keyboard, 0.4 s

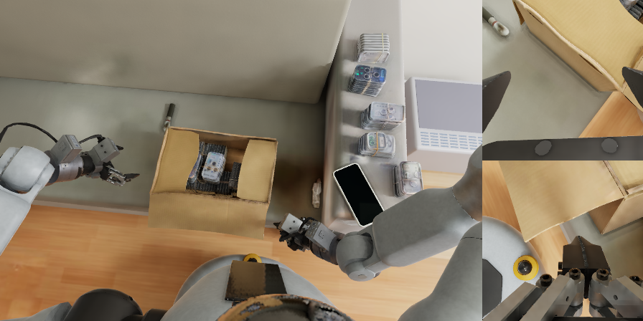R 103 965 117, -53 78 33, 53 0 85, 0. L -322 884 290, 47 82 32, 57 -1 -82, 98. Camera 1101, 0 95 31, 100 0 0

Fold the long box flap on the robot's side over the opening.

R> d2 f5 s3 L> a8 r1 w1
